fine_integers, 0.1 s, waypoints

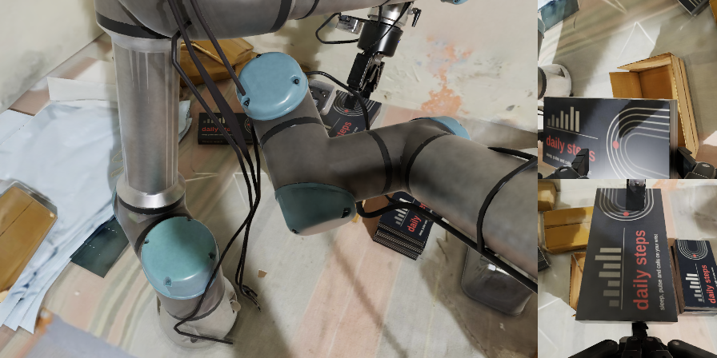R 281 261 227, 51 9 -85, 21 -98 1, 1. L 453 301 248, -49 -11 -86, 85 17 -51, 88. Camera -117 -1 702, 49 47 -73, 69 -72 0
28136,26140,22651,-29685,-3154,-8345,70,45341,30088,24805,-17471,-21315,5899,8760

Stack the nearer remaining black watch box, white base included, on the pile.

31832,19651,21792,-29659,-3062,-8444,0,49030,23669,23920,-17387,-21311,5993,8719
